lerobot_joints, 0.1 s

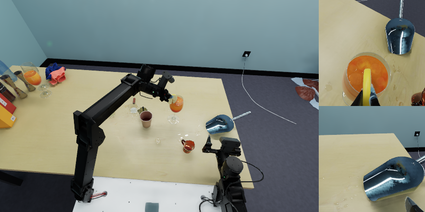R joints 0 1 -1 -3 3 6, 244 -311 126, 99 -5 -11, -6 -99 -10, 88. L joints -31 120 120 -44 34 12, 421 -70 227, 22 -78 -58, -88 -42 23, 7. Camera -118 -10 796, 64 -1 -77, 3 -100 3
{"right_j1.pos": 0.4, "right_j2.pos": 0.6, "right_j3.pos": -1.3, "right_j4.pos": -2.9, "right_j5.pos": 2.6, "right_j6.pos": 5.7, "right_grip.pos": 100, "left_j1.pos": -31.4, "left_j2.pos": 120.2, "left_j3.pos": 120.1, "left_j4.pos": -43.7, "left_j5.pos": 33.7, "left_j6.pos": 11.7, "left_grip.pos": 8}

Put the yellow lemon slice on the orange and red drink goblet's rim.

{"right_j1.pos": 0.4, "right_j2.pos": 0.6, "right_j3.pos": -1.3, "right_j4.pos": -2.9, "right_j5.pos": 2.6, "right_j6.pos": 5.7, "right_grip.pos": 100, "left_j1.pos": -31.5, "left_j2.pos": 118.7, "left_j3.pos": 116.6, "left_j4.pos": -40.9, "left_j5.pos": 33.5, "left_j6.pos": 11.3, "left_grip.pos": 4}
